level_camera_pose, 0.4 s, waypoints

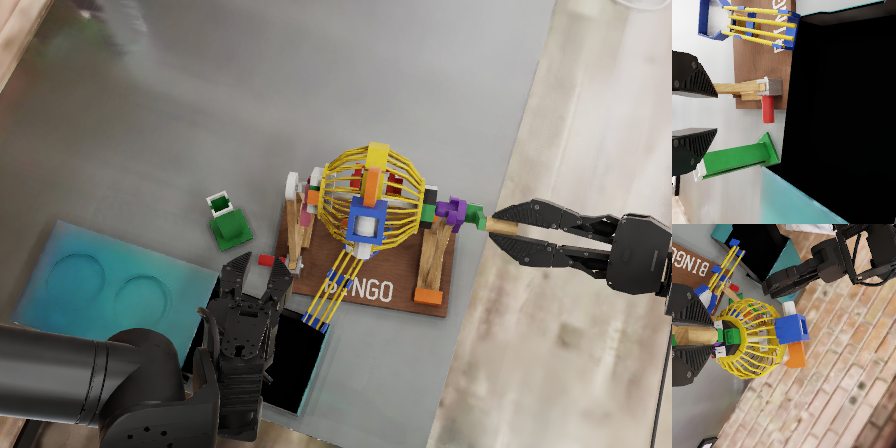R 194 772 270, -90 30 32, 14 -50 86, 17. L -97 879 251, 7 68 73, -99 -7 16, 30. Camera 1013, 0 94 33, 100 0 0
R549693317410530532514450586017 L476720313507568573401493516030

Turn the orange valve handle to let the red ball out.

R549692320410529532514450586011
